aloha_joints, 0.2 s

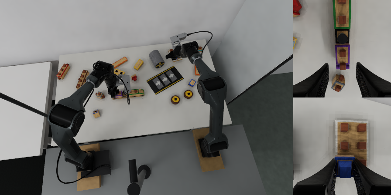R joints 4 133 -106 -1 47 -10, 559 -231 38, 36 -1 -93, 22 -97 9, 31. L joints -29 108 -83 -2 66 64, 338 148 98, 0 0 -100, -100 -2 0, 49. Camera -46 -5 908, 37 -2 -93, -9 -100 -2
[-0.499, 1.883, -1.453, -0.027, 1.158, 1.109, 0.52, 0.074, 2.323, -1.855, -0.020, 0.827, -0.171, 0.33]

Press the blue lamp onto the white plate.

[-0.499, 1.883, -1.453, -0.027, 1.158, 1.109, 0.52, 0.041, 2.388, -1.992, 0.076, 0.996, -0.237, 0.00]
